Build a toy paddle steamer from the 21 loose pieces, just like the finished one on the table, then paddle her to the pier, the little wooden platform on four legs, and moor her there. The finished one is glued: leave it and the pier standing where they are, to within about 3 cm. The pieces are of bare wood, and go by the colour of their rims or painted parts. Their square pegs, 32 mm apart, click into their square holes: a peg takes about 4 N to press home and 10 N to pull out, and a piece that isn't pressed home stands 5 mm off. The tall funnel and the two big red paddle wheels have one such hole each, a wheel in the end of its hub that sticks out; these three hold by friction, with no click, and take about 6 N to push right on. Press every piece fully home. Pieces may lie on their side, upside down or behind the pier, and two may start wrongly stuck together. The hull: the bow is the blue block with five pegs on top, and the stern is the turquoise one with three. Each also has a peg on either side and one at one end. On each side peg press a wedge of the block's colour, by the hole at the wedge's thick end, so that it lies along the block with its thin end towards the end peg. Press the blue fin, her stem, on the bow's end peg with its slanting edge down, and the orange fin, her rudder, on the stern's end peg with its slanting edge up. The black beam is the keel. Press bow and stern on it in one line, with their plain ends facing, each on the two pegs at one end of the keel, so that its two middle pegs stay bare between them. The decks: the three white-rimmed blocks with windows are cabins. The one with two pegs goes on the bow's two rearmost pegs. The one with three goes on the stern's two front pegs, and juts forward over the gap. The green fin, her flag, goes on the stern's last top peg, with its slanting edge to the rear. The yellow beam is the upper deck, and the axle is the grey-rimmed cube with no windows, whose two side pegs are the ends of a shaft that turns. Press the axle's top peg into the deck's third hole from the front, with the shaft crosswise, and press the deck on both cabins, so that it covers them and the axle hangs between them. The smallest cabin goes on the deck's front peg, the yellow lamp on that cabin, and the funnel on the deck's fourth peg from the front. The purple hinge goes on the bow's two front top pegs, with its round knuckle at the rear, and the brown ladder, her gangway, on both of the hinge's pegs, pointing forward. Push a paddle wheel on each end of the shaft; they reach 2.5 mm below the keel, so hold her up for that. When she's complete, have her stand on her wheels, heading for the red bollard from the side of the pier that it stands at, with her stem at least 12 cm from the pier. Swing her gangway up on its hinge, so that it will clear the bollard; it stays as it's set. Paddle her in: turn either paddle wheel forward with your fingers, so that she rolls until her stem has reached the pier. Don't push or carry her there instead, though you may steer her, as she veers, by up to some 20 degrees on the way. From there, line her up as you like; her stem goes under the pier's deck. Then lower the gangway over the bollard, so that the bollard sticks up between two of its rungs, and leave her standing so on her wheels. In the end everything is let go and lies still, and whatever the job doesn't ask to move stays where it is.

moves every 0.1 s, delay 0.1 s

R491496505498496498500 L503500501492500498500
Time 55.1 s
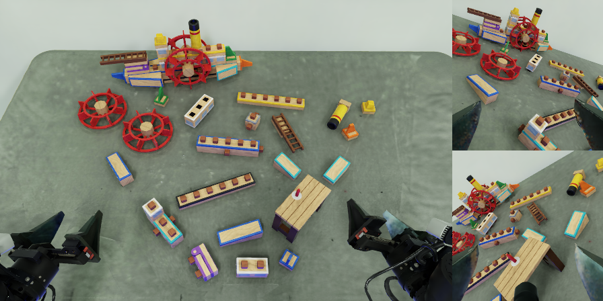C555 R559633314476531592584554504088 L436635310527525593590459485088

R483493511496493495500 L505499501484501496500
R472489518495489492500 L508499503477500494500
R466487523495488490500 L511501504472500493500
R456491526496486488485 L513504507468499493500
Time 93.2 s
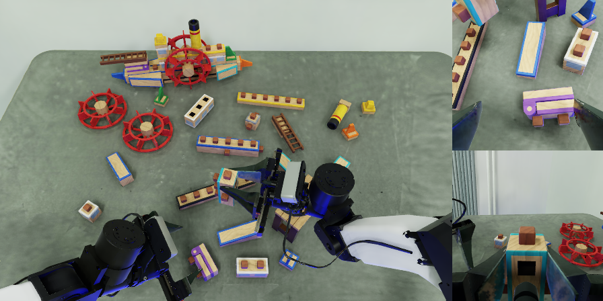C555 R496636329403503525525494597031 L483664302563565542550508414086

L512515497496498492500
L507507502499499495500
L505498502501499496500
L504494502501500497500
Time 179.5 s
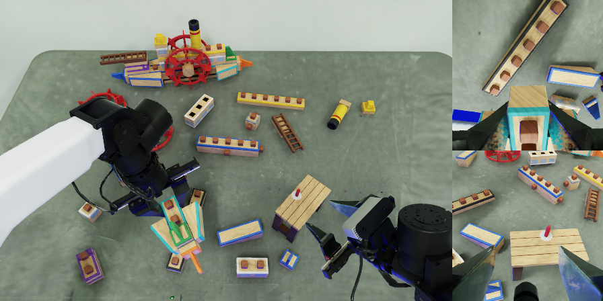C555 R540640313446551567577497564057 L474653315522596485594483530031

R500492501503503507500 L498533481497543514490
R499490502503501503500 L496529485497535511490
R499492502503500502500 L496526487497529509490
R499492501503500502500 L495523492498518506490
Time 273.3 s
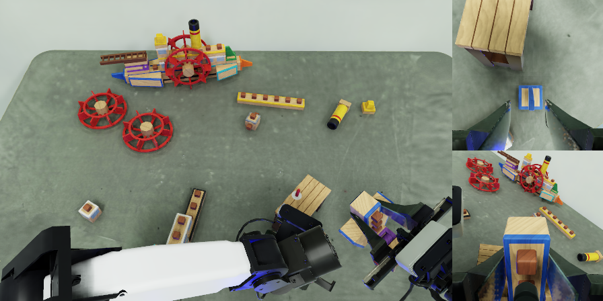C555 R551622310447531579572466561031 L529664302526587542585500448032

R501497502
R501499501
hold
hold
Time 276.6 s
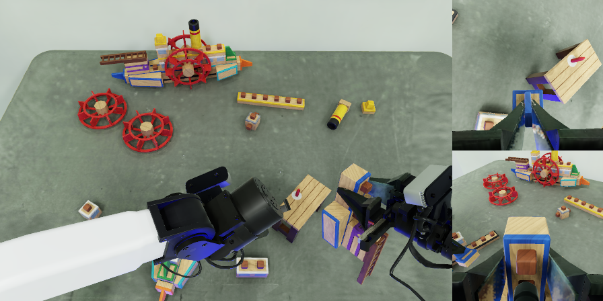C555 R544619319436542564576524560031 L506640312529583548582453531005

R476505524460508525490 L455475503490459476495
R473509524458510523490 L454478502490460476495
R471513524457510521490 L454479501491460475495
R467518523456512518490 L454483498491460475495
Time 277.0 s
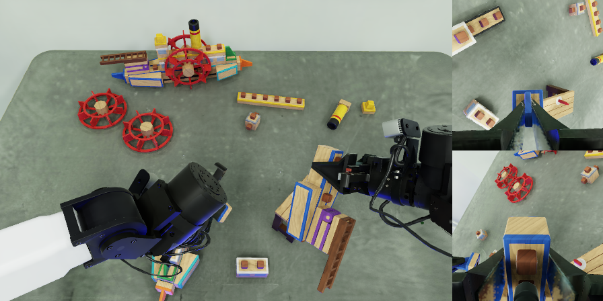C555 R533621329428551547568568529031 L489630312529579553539439569005

R465522523456512515490 L454484497491460475495
R462527520455514512490 L456488496491462475495
R460531519454515510490 L458490494492464475495
R457537515454516507490 L469495496493470479495
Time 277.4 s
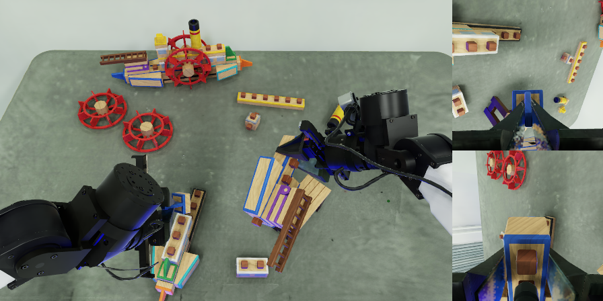C555 R521629337425559531558580485031 L475625311528576559490442580005

R455541512454516505490 L478498499494476483495
R457540505458515502490 L492503505497485490495
R461538500462515500490 L502505509498492495495
R468524492473511498490 L504503508500496498495
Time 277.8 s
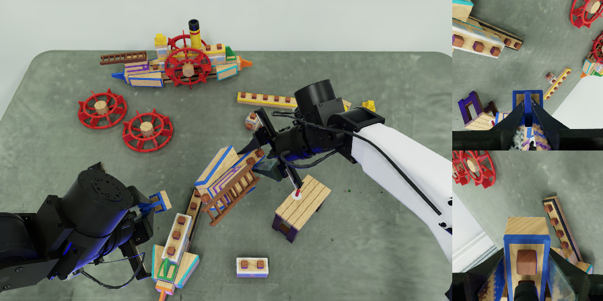C555 R502644341426567509546560434031 L469626311526575561459451577005

R474513487482508498490 L501500504
R486505490490504499490 L499498501
R495505495494502499490 L498498501
R501505499496502499490 L498498501
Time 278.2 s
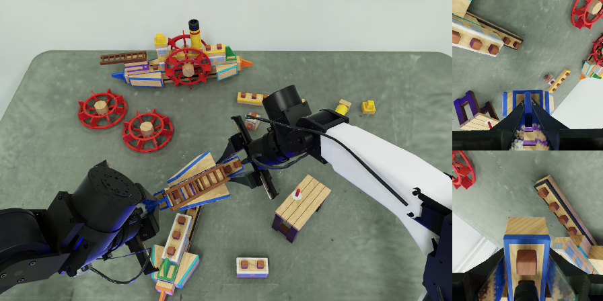C555 R495646338427569504543550425031 L470626312526574562457452577005

R501505498497501499490 L499498500
R501505498497501499490
R501505498
R501504498
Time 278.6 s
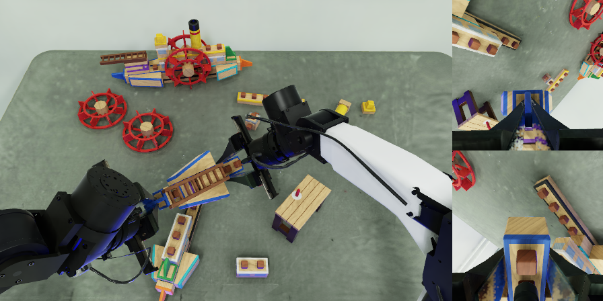C555 R495646338427569504542549424031 L469626312526574562457451576005

R501503498
R500502499
R500501499
hold
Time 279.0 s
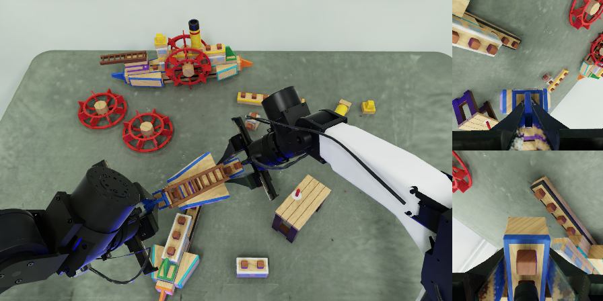C555 R495647338428569503542548423031 L469625312526574562457451576005

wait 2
L501504502500501499495
L502509504
L503508503
L504503502
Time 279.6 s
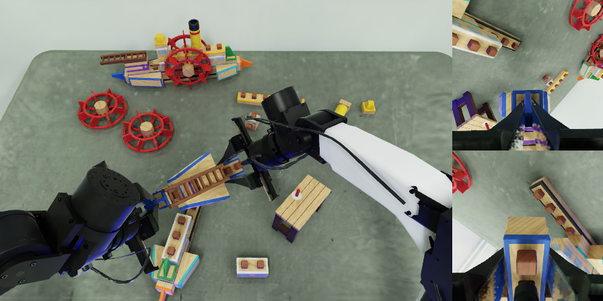C555 R495647338428569503542547423031 L469627313526574562456452576005

L504502502
L504502502
L503501501
L502501501
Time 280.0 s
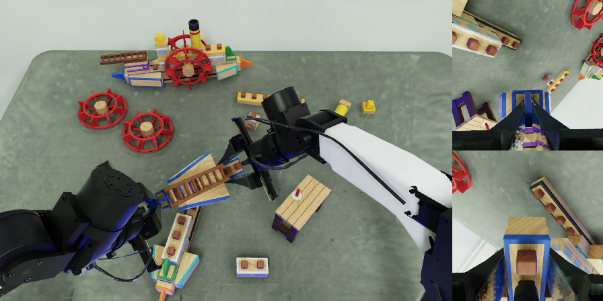C555 R495647338428569503542547423031 L470628313526574562456452576005

hold
hold
hold
hold
hold
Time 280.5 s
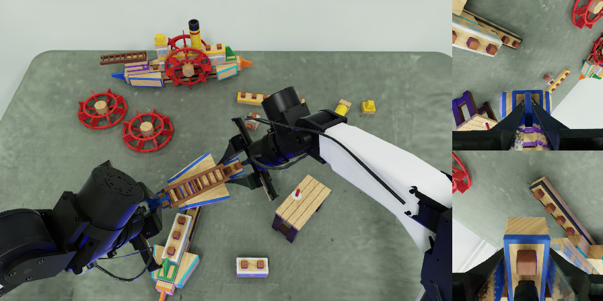C555 R495647338428569503542547423031 L470628314527574562457452576005

hold
hold
L500502500
L501503500501499499495
L501502501
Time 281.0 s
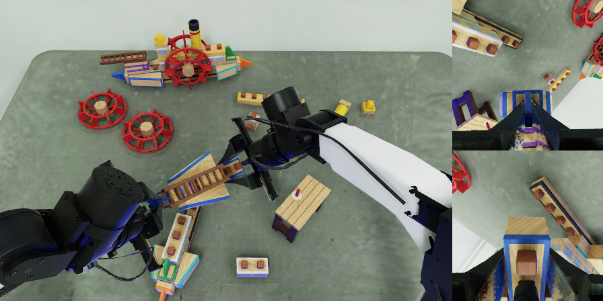C555 R495647338428569503542547423031 L471629314527574562457452576005

L501500502
L502500502
L502501503
R498498498500499501490 L502501503
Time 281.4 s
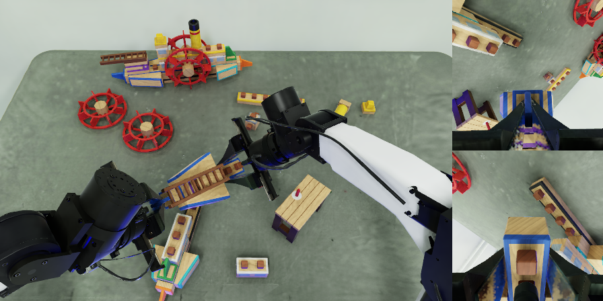C555 R495647338428570503542547423031 L471629314527573562457452576005

R496497497500498502490 L503500502
R494494494499497503490 L504500502500500499495
R491491491498496505490 L506500502500501498495
R490490490498495506490 L507499503
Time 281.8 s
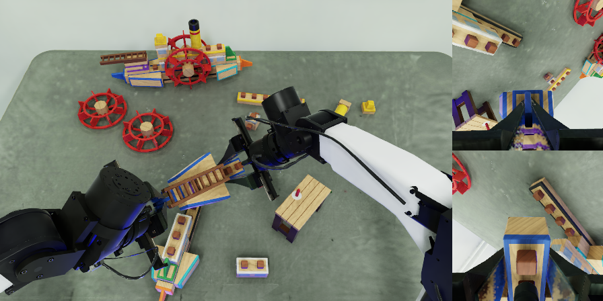C555 R495647338429570503542547423031 L472629315527573562457451576005

R489490489498495506490 L507499503500500497495
R489490489498495506490 L507499503
R489490489498495506490 L506499502
R495495495499497503490 L502499501500500499495
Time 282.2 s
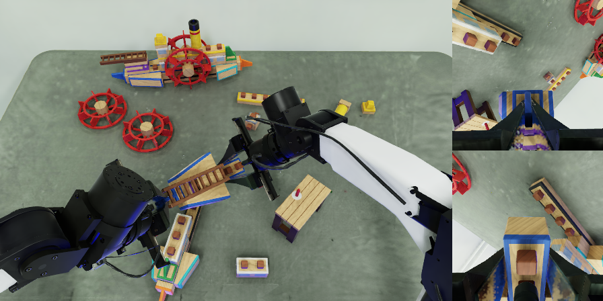C555 R495647338429570504542547423031 L473630315527573562456452576005

R500500501500500500490 L498499500500499500495
hold
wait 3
L499500501501499500519
L499500501501500500519
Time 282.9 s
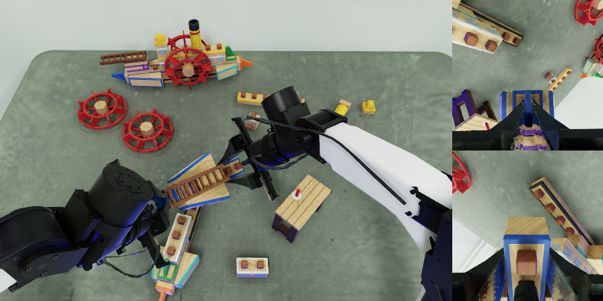C555 R495647338428570503543547423031 L473629315527573562456452576009

L500501500500500500514
R502502502
R502502502
R501502501
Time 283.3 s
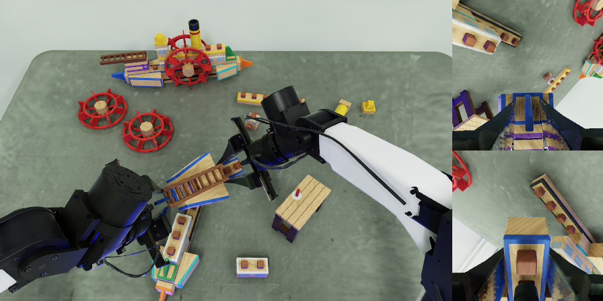C555 R495646337428569503542547423031 L472630316527573563456452576023

R501502501
L496489491500501501500
L491479481500502502500
L484480482502508506506
L480491487503513510506
L480503496505521515525
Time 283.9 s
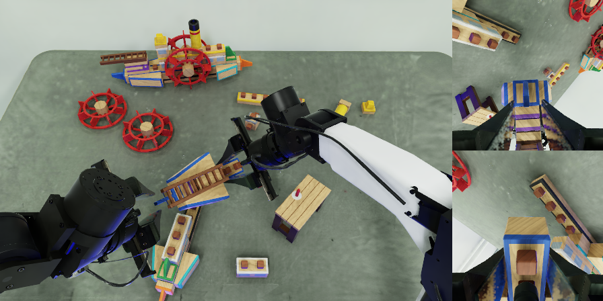C555 R495647337428569503542547423031 L468623310529573562464448578028

L482510501506527517522
R498496502508493498490 L485513504509531518522
R495492504515486495490 L487511505512533517511
R492488505522478493490 L487509505515534517506
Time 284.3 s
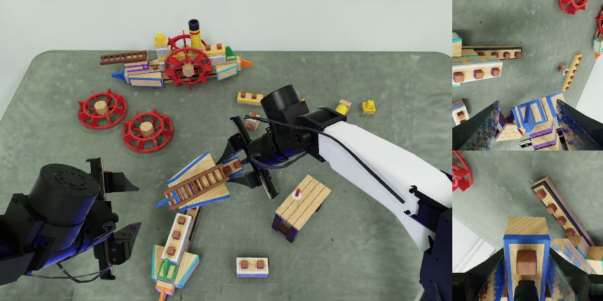C555 R495645339429571504548553430031 L461628311533574558502438578058

R491487503526473491490 L487508505517534517500
R492487502528470489490 L488506505519533517500
R493487502530469488490 L489505505521532517500
R494487501529467488490 L488504504523532517500
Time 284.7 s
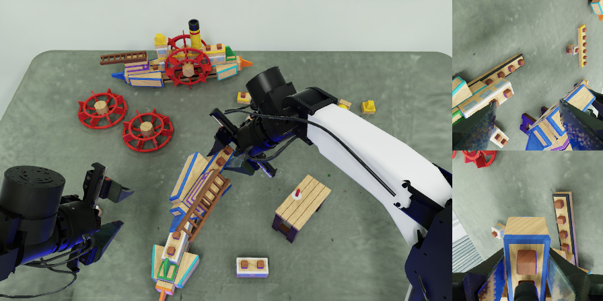C555 R491639341436576506572563472031 L455632312541571558542429556059

R495487500529466487490 L488503504525531518500
R496486499528465487490 L489502504527531519500
R497486497527465486490 L489501504529530520500
R498487496526465486490 L489500503530529521500
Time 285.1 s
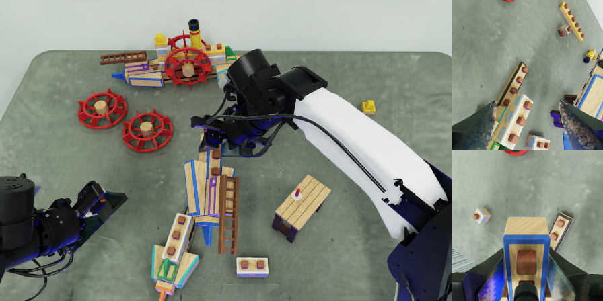C555 R488633342444582508580553528031 L450635313547563562572432516059

R499488496526464486490 L489498502532528521500
R499490496525463485490 L489498501533526523500
R500492496524463484490 L489498501534525524500
R499504496522463483490 L490497500533523524500
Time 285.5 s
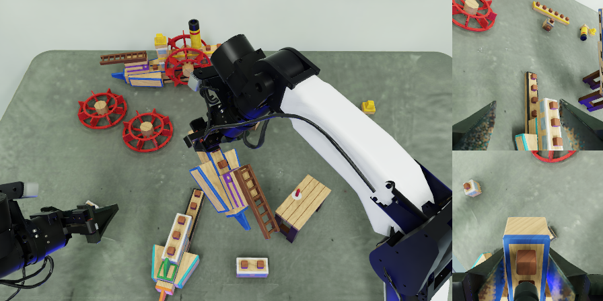C555 R486627341452587511563525574031 L444637313550553568585457471059

R499514497520462482490 L491496499532521523500
R497525499518461481490 L494496499527517520500
R496530500517460481490 L495496499523514517500
R496531500516460481490 L498496499515509510500
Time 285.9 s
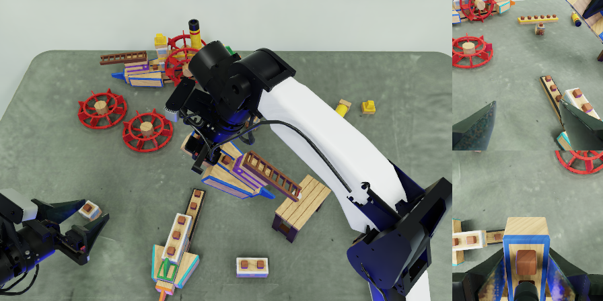C555 R484634340465593511522497597031 L440638313552544573584492446059

R497530500515460481490 L501496500508505505500
R497530500513459481490 L503496500504502501500
R498530500512458481490 L502496500
R499530498511458481490 L501497500
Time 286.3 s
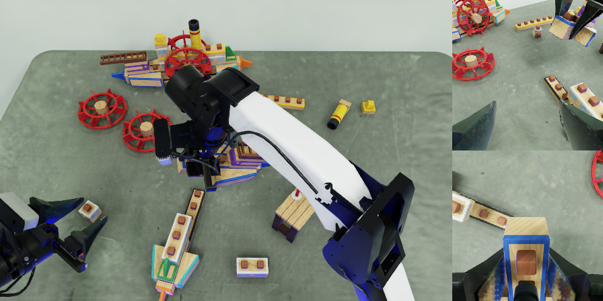C555 R481645340479597511470483594031 L440637313553542574582499442059

R500529498510458481490 L501497500
R500529498508457481490 L501497500
R501529498507457480490
R502527497506459480490
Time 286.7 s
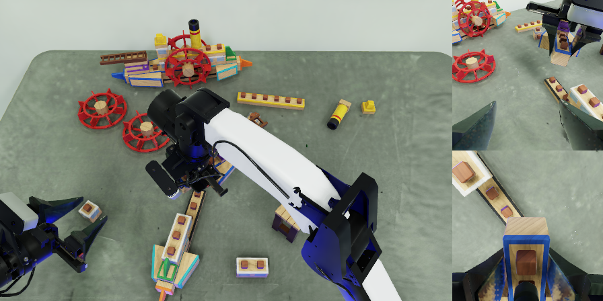C555 R479656338492599512424486563031 L440637313553541574582500442059

R502525497505461481490
R503523497504469485490
R505522499503477488490
R505520502503487492490
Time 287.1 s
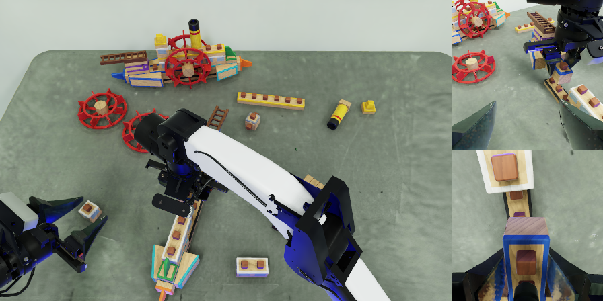C555 R478665336502599514404498528031 L440637313553541574581500442059

R504518503502494495490
R504511502502498497490
R504504502502499497490
R504500502502499497490
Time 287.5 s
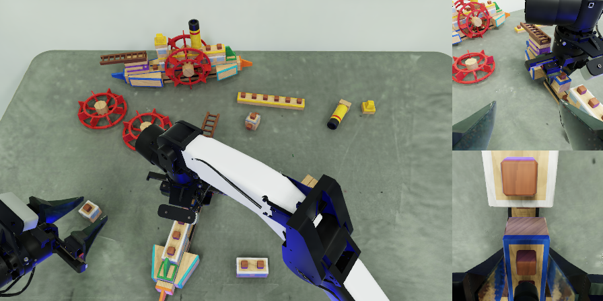C555 R478671336503599514403500523031 L440637313553541574581499442059

R504498502502499497490
R505500502502500497490
R505500502502500497490
R504500501
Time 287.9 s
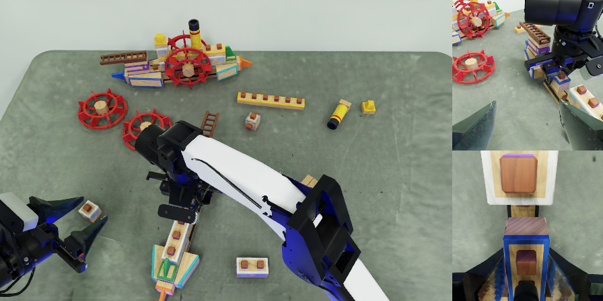C555 R479670337504599515403501523031 L440637313553541574581499442059

R502499500
hold
hold
hold
